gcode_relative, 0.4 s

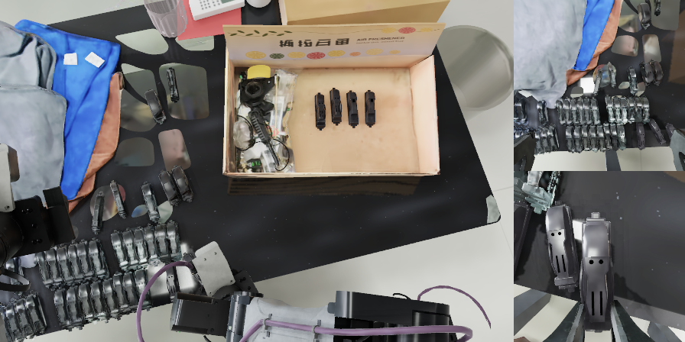R 159 60 53, 40 13 -91, 31 -95 0, 17. L 282 275 364, 48 -1 -88, 1 -100 1, 90. Camera 96 5 1005, 27 -6 -96, -21 -98 0

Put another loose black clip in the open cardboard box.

T1 G91 G1 X61.2 Y-50.7 Z46.0 A0.2 B0.1 C-6.6 S12.9
